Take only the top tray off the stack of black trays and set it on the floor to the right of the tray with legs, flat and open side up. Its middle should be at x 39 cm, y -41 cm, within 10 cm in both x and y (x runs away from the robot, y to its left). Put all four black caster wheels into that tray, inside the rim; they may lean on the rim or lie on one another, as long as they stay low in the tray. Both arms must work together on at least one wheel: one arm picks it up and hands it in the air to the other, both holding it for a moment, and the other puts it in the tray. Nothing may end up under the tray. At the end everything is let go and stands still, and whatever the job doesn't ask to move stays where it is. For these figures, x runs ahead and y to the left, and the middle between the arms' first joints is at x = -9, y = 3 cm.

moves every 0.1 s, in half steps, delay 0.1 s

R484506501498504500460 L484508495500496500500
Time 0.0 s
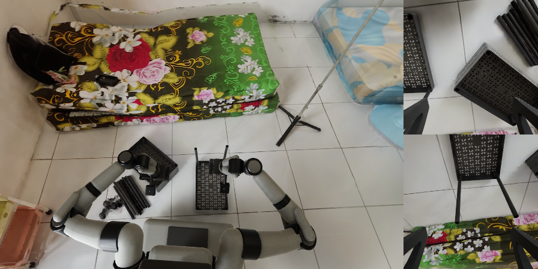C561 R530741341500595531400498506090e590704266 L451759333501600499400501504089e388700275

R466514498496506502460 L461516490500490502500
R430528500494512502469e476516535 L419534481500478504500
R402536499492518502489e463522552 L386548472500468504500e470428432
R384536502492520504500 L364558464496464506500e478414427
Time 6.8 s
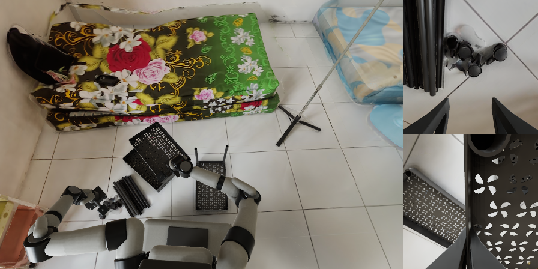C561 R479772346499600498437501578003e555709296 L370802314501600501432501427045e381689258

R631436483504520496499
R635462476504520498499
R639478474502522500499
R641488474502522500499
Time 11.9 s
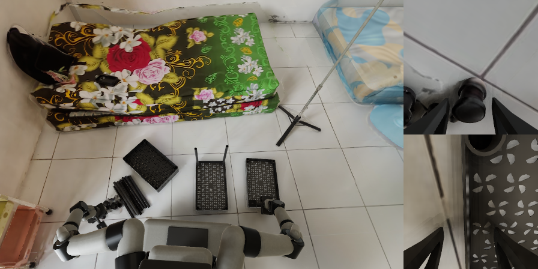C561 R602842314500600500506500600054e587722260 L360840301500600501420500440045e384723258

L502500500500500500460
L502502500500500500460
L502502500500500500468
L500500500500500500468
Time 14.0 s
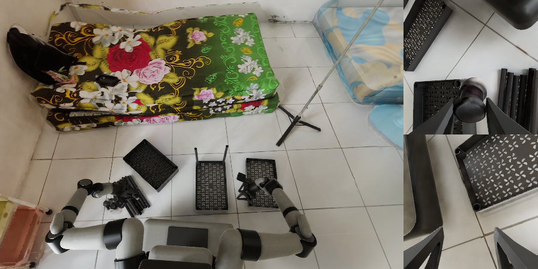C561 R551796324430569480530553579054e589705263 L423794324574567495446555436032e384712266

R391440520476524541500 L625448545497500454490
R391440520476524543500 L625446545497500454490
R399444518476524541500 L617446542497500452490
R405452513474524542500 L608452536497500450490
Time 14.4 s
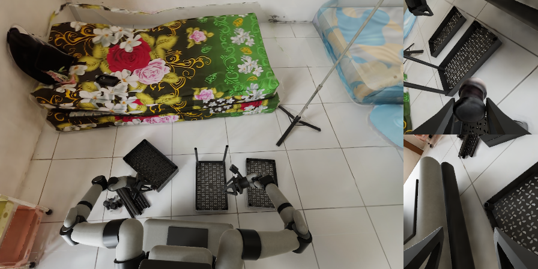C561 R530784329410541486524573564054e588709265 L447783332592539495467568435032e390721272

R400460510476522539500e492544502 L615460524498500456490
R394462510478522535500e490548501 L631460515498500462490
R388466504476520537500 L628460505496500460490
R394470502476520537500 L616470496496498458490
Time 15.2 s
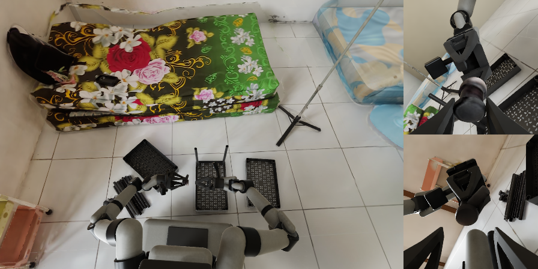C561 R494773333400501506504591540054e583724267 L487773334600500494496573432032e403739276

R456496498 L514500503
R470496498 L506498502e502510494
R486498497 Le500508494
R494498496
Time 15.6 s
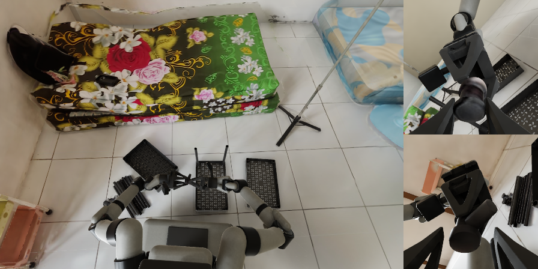C561 R489772334400501506503591541054e581727268 L488773334600500494496574432032e403740276

R496500494
R496500494
R498500496
hold
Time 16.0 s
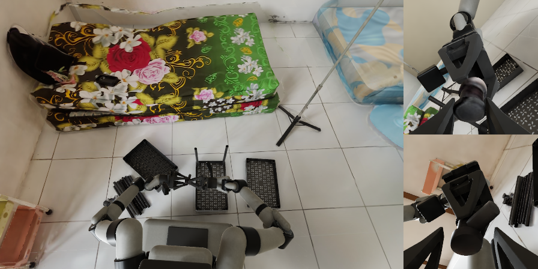C561 R488772334400501506503592540054e581727269 L488773334600500494496573432032e403740275

hold
R498498498500500500460
R498498498500500500460
R500500498500500500461
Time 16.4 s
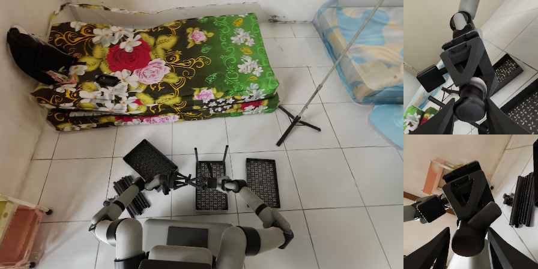C561 R488772333400501506503592540033e581727268 L488773334600500494496573432032e403740275

R500500498500500500469
R500500498500500500469
R498500500500500502469
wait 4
L500500502500500500515
L500500500500500500515
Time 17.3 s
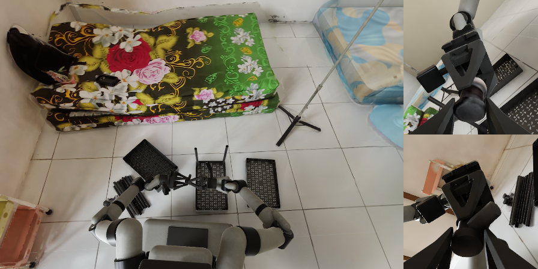C561 R488772333400500506503592540033e581727268 L488773334600500494496573432032e404741275

L500498500500500500514
hold
hold
hold
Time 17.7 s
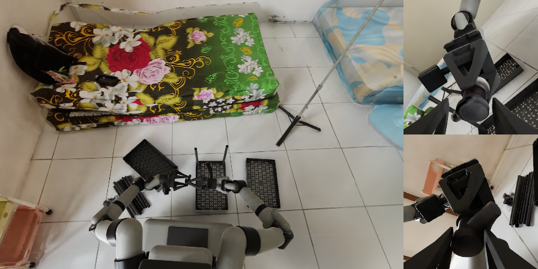C561 R488773333400500506503592539033e581727268 L488773334600500494496573432046e403740275

hold
R518498499 L482502499
R534498498 L464500500
R566508498502498494490 L432510498500500508500
R588518495503496488490 L407520493499498516500
R602528500506494470490 L385534488498496532500
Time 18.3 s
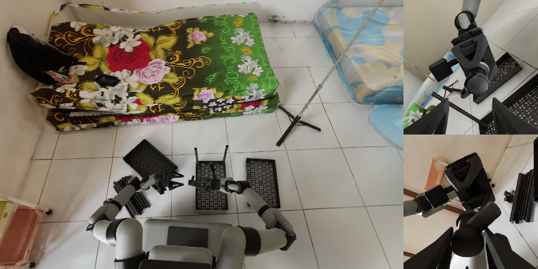C561 R497774332400502504503591541033e583723267 L478773335600503495495573432046e399735274

R602534498510488457490 L375542483496494544500
R606534500513486453490 L367544479495494550500
R612538500514486455490 L365544478495494548500
R618540497511486453490 L364544476495494548500
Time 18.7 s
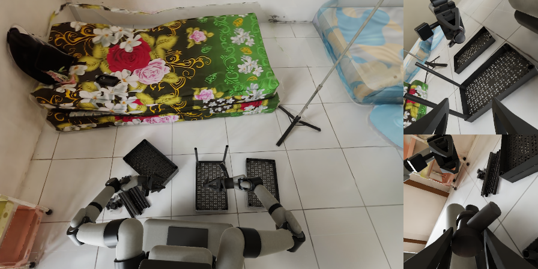C561 R517782331405532496526583550033e587714266 L452781332594533499476567430046e389722270

R616540498509488453490 L366546475495494548500
R614538498512488455490 L367542477497494546500
R616540496512486455490 L365542480497492546500
R616542494509486453490 L361542482495492548500
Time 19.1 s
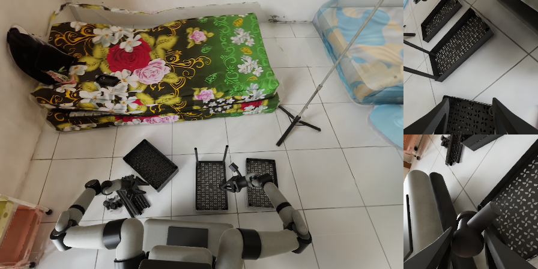C561 R540791331422561491545566560033e589708264 L427789327579561502460555427046e384711266

R614538496512486455490 L361542480495492548500
R612534498514486455490 L363542478495492548500
R616538498514488455490 L361540478495492548500
R606538498513488453490 L373540479495492548500
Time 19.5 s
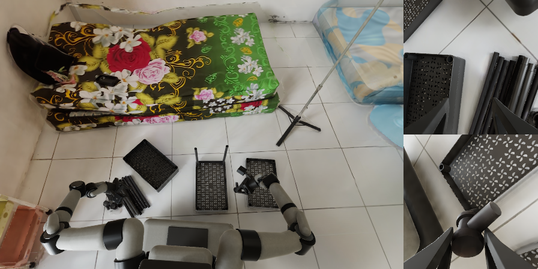C561 R561799329445583490555545570033e589704263 L401798324555584503449536422046e382704263

R596534499513486453490 L387540482495492550500
R582538499512486457490 L399548480495494546500
R578542502512488459490 L402560475494496540500
R572560500512490463490 L408576473494496534500
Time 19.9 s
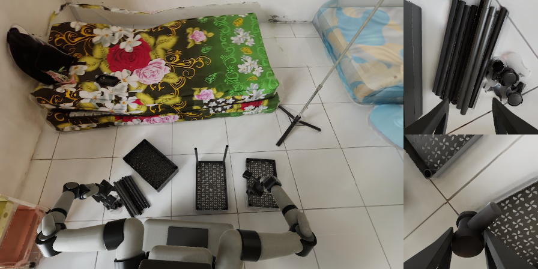C561 R580807329475597494558520579032e589705263 L379806322525597503444517419046e382703262

R568576498510490467490 L413584477494496532500
R546578491507490474490 L445576487495496524500
R528566492505492476490 L461568488497496522500
R516540499505494484490 L475546491497498516500
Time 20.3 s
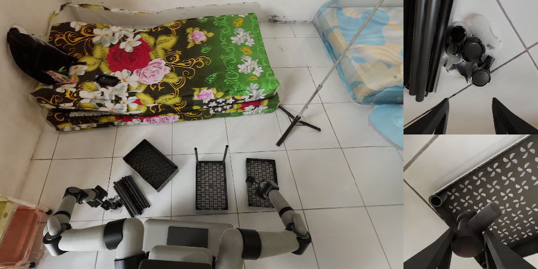C561 R590821329495600499555503583032e588711264 L364821319505600502445504417046e382710263

R510526501503498490490e498526498 L484530495499500510500
R512512499502500494490e500516496 L488514497e500516494
R510506493 L492504498
R504500498 L498506492
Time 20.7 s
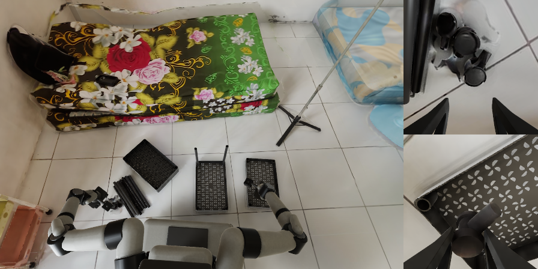C561 R591824329499600500554500584032e587715264 L363824320502600503445503416046e383714263

R504498500 L493504490
R506498500 L495502490
R506498500 L496502492
R506498500 L494502494
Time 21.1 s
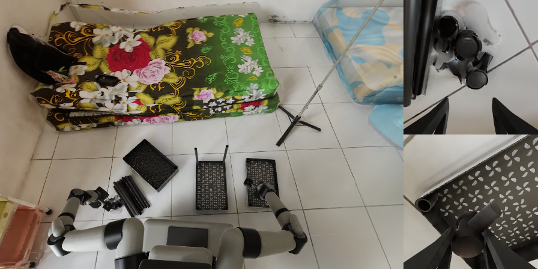C561 R591824329499600501554500584032e587715264 L363825319501600502445502416046e383714262

L496502496
hold
hold
hold
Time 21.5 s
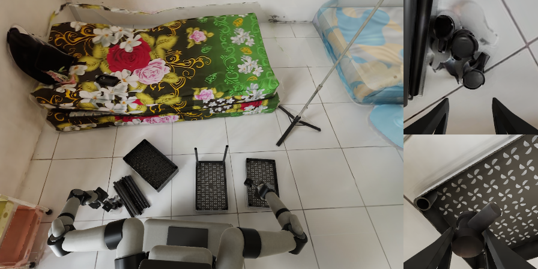C561 R592824329500600501554500584032e587715264 L363825319501600501445501416046e383716262

hold
R500514500 L500514498
R500528500 L498530498
R498546498 L502550498
R490558501 L512562499
R488552505 L516558501
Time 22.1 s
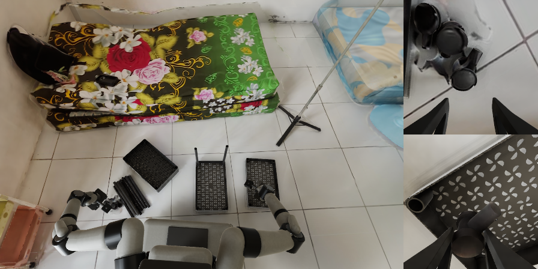C561 R593831328501600500555499584032e585719265 L359833317498600500445499416046e385721263

R490544503 L518546503
R492528504 L515528509
R494516504 L518526497
R494508504 L519522489496500496500
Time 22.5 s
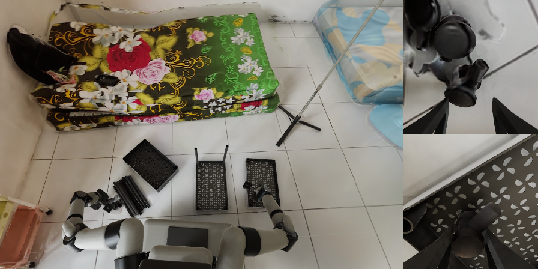C561 R592838328501600500555500584032e583724267 L359837320498600503446502416046e388728265

R496504504 L517518485496500496500
R498502504 L508506496
R498502504
R496502504 L504500502
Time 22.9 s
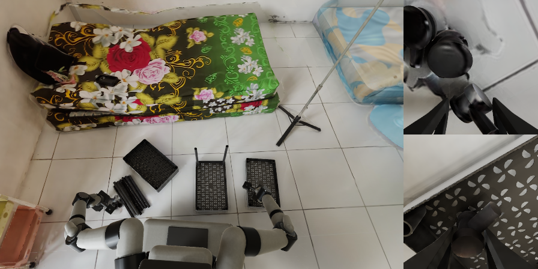C561 R592838328500600500555500584032e583725267 L361840318499600501446500416046e389730265

R496502502 L506500504
L504500504
L502500504
L500500502
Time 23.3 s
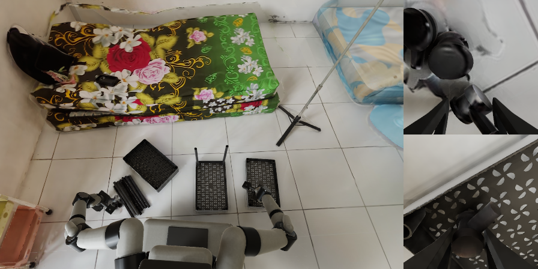C561 R592838329500600500554500584032e583725267 L361840318500600500446500416046e389730265

hold
R500500500498500500523 L500498500500500500460
R500500500498500500523 L500498500500500500460
R500498500500500500521 L498498502500500500460
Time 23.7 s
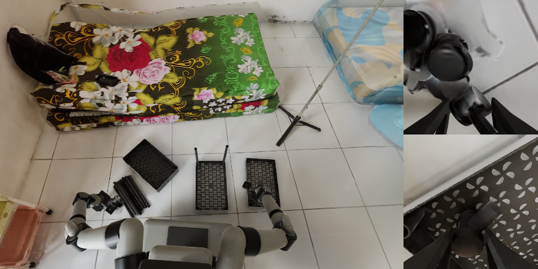C561 R592838329500600500554500584050e582725267 L361840318500600500446500416043e389730266

R498498500500502500505 L500500502500500500460
L500500500500500500460
hold
hold
R500484498 L498482498
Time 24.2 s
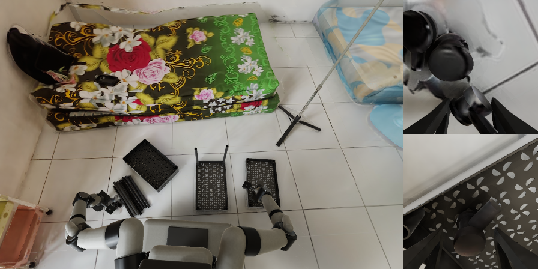C561 R592838329500600500555500584054e583724267 L361840318500600500445500416043e388728265

R500466500 L500464500
R496426502 L506422502
R492398502 L508392502
R476400507498502508500 L528396506501502490490
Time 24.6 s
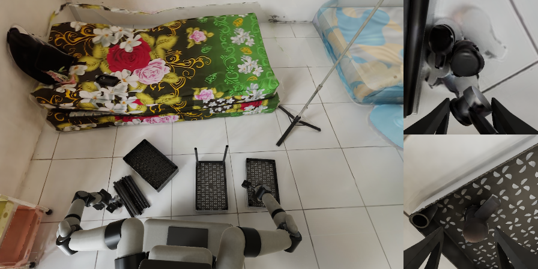C561 R588826328499600500555501584054e586717265 L368828318503600500445502417043e384719263

R466416508497506516500 L539414512503504478490
R452440497490512531500 L575438512504506464490
R442452493486514541500 L607450516504508456490
R426454498486516543500 L623450521505508452490
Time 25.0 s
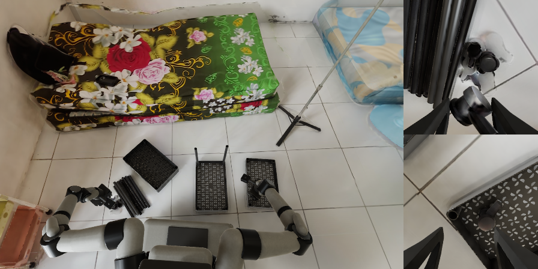C561 R577813329478597495559518579054e589708263 L380813321524597502444516419043e382707262

R416448505488516543500 L626446525505508452490
R406444505488514545500 L630446527505508452490
R408444505486514543500 L630448527505508454490
R410448503486514543500 L629450523505510454490
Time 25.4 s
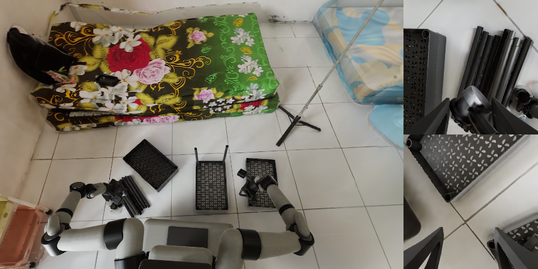C561 R559802329448585490558543569054e589707263 L405802327555584505449538423043e382708263

R408446505488514545500 L629448521505510452490
R400446504486514545500 L629446523505508452490
R402450499484514545500 L629446523503508452490
R402452499486514545500 L629446521505510452490
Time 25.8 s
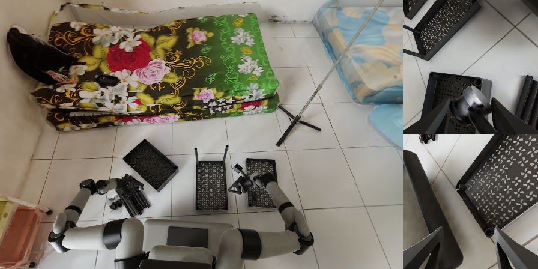C561 R541790331424564491548565559054e589708264 L430791332579561503460556427043e385715266

R404450499486514545500 L629446523505510452490
R416456501486516545500 L615452520503508454490
R426464500486516545500 L607456516505508452490
R416468503486514541500 L615460510506508456490
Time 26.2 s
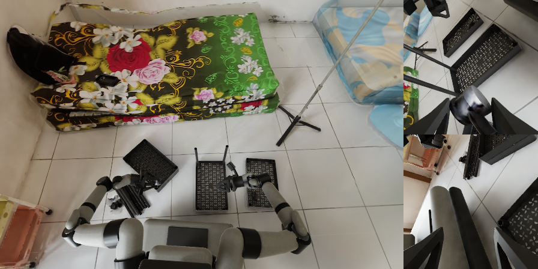C561 R523780331406535496529583547054e588713264 L453780336595531500477569431043e391726270

R396464506490512539500 L628460505504506460490
R390466508492512538500e482560501 L626462497504506460490
R402474505490514539500e480566499 L616472492504508458490
R420492502490510529500 L592488491501504474490
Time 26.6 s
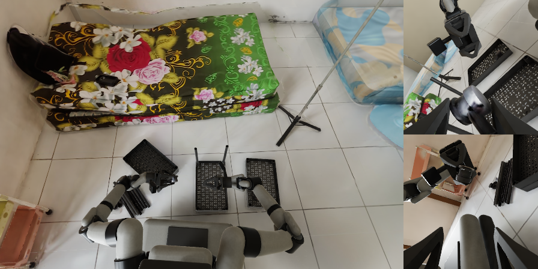C561 R503773333400508504508592539054e585722265 L476773336600504496494575435043e399737273

R428496502495506516500 L578494494499502490490e530544490
R438496503498504508500 L550494497e515528487
R446498505 L528500502
R464502504 L516504499
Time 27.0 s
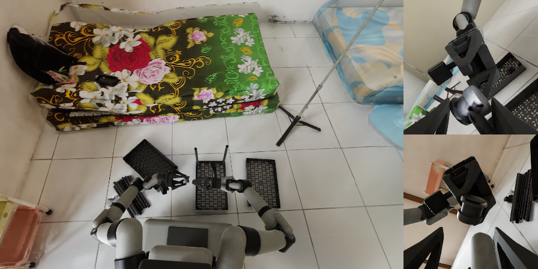C561 R491772334400500506503593537054e582729266 L487772335600499494497575434043e404744273

R474502501 L506502500
R490504501
R496504500
hold
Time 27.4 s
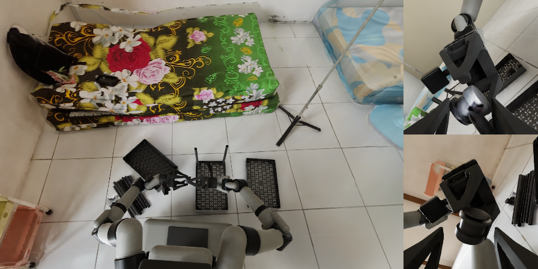C561 R489772334400500506502593536054e580730267 L488772335600499494497575434043e405745273

hold
hold
R498502500
hold
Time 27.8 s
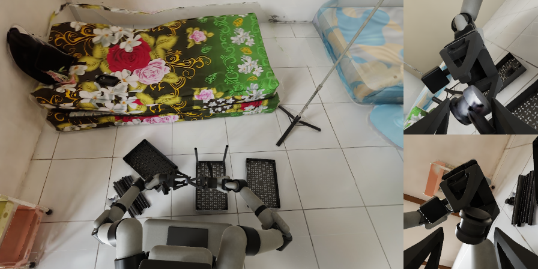C561 R488772334400500506502593536054e580731267 L488772335600499494497575434043e405745273

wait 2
R492502504496500500500
R484504509490500501500
R484504509488498501500
R488504507490498499500
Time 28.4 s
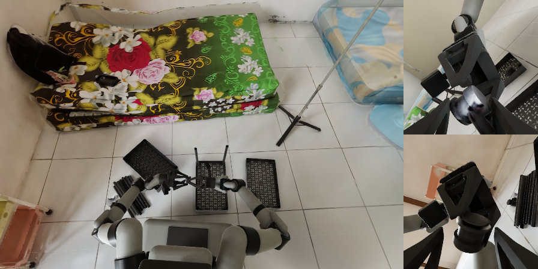C561 R485773334400499506501595531054e579732268 L488772335600499494497575434043e405745273

R496500506
hold
R504502500
R504504500
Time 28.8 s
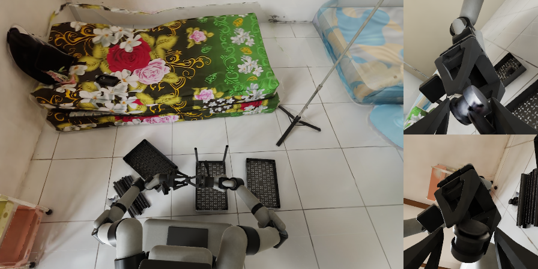C561 R484772335400499506501595530054e577733269 L488772335600499494497575434043e405745273

R504504500
hold
hold
hold
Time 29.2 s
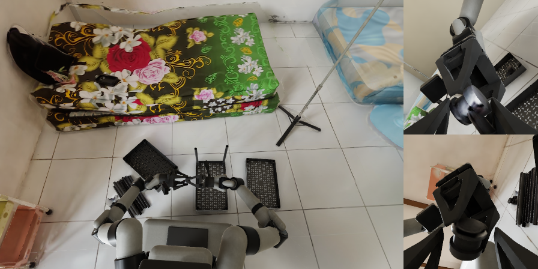C561 R485773335400500506502596529054e577732269 L488772335600499494497575434043e405745273

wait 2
R500498500500500500460
R500500500500500500460
R500500500502500500461
R500500500502500500465
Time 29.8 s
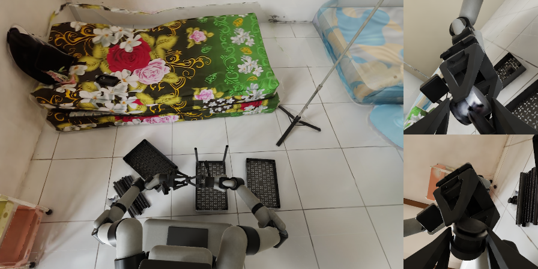C561 R485773335400500506502596529036e577732269 L488772335600499494497575434043e405745273

R500500500500500500465
R500500500500500500465
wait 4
L500500500500500500521
L500500500500500500521
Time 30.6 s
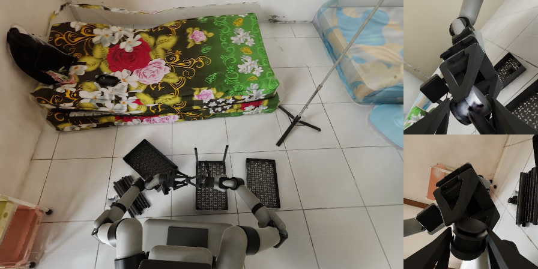C561 R485773335400500506502596529036e577732269 L488772335600499494497575434044e405745273

L500500500500500500519
hold
hold
hold
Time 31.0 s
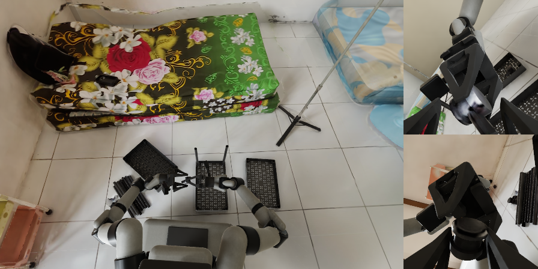C561 R485773335400500506502596529036e578732269 L488772335600499494497575434063e405745273

hold
R518500499 L482500501
R534500498 L466500502
R570506498502500498490 L432506502498496502500
R596510501502500494490 L404512501496494506500
R605524510509496473490 L402524495485484519500
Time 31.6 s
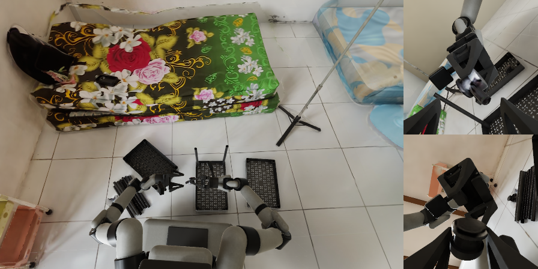C561 R496774335400501505502595530036e581728268 L477773335600500496497575433063e400740271

R595530513514492459490 L415528491475474527500
R595522521518492455490 L415532483472470530500
R603524522520492455490 L405544479468468532500
R611532520518492455490 L403544477468468532500
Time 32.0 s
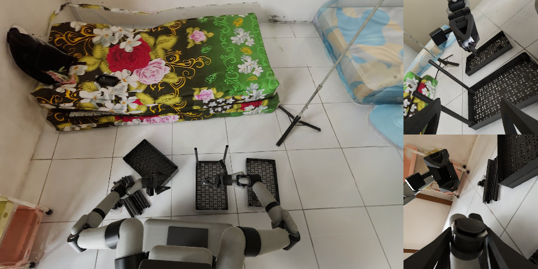C561 R515781337405531501529586542036e585719267 L460779333597521514498561421063e388726264

R611532520516492455490 L405540477470470530500
R605528520518490455490 L403540481470470530500
R605528520518490455490 L403540481470468532500
R607528520518492457490 L405536481472468532500
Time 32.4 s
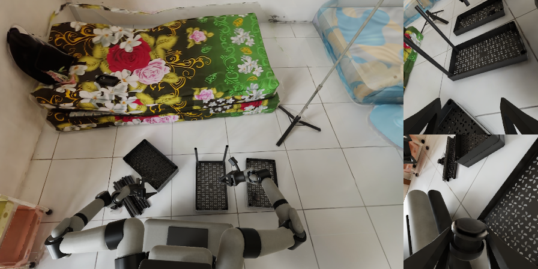C561 R537788341420560501551566555036e587712267 L442788329585545526505543410063e382709260

R607528522518492457490 L405532483472470530500
R605532518518490455490 L403532485472468530500
R605532518518490455490 L405534481472468532500
R607530520520492455490 L407534481472470530500
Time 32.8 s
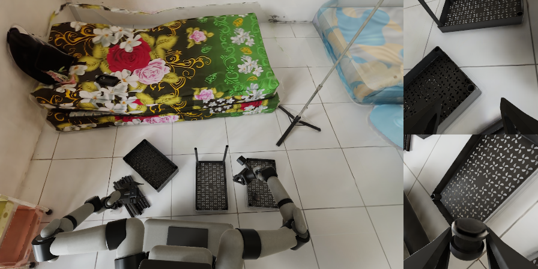C561 R558795345442582505563541566036e587709267 L423795326567568532518526405063e381696258

R611532522520492455490 L407532483472470530500
R609532520518492455490 L417532483472470530500
R607532520518492455490 L429530482472470530500
R589530517518492455490 L443528485471470528500
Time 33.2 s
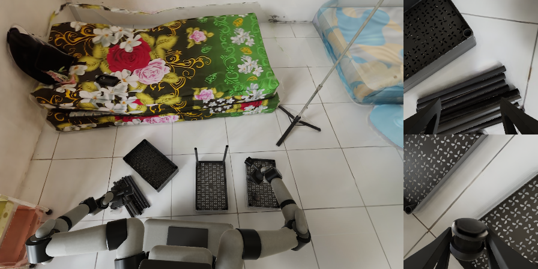C561 R580801350471595514568510573036e588709267 L406803323543586528535513407063e381691257

R577530514518492455490 L449526487471470528500
R567540510516490459490 L433548486473470528500
R563548511516490461490 L419570484473472526500
R562566505514492465490 L425580484475472523500
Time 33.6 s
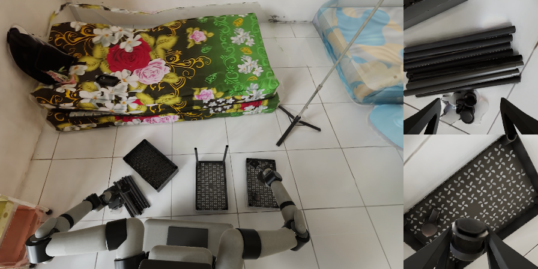C561 R597807353501597526562479576036e587712267 L390812320518597517552505415063e381694258

R560582501512492467490 L441578483475474521500
R542578498511494473490 L467564490481480517500
R520564499509494477490 L480550497485484513500
R506538504507496486490 L488534497490488509500
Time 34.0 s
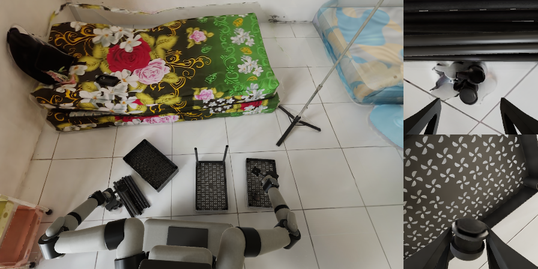C561 R607822351520593532552462577036e584721268 L380824317503600503564501423063e382706260

R500522508506498492490e490530499 L492520500494492506500
R502508508e498518496 L494510500
R502504500 L496504502
R500502496
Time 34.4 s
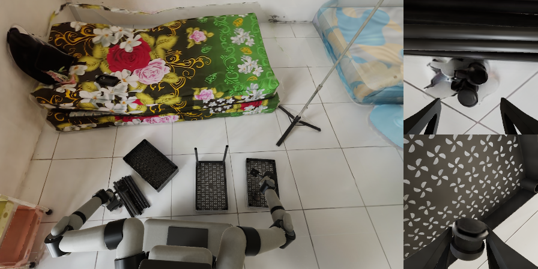C561 R608824353523591535550458576036e582725269 L380827317500600501567500425063e382711261

hold
hold
hold
hold
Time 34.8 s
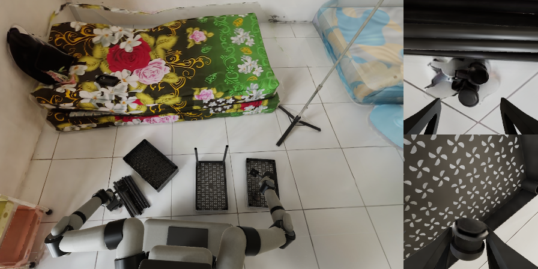C561 R608824353523591535550458576036e581726269 L379827317500600501567501426063e383712262

hold
R500514500 L502514502
R500528500 L506530504
R498548498 L512550503
R490558503 L516564497
R488552505 L514558495
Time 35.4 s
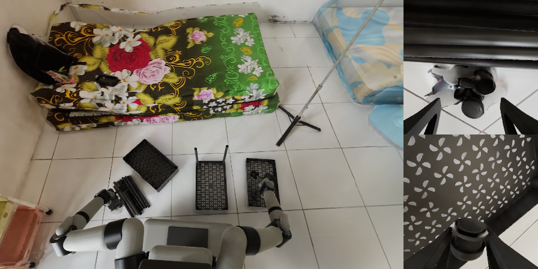C561 R610832352525591534550458576036e578730271 L379835319498600501567502426063e384718262

R486544503 L512546497
R488526507 L508528502
R492516506 L506518504
R494506506 L504510502
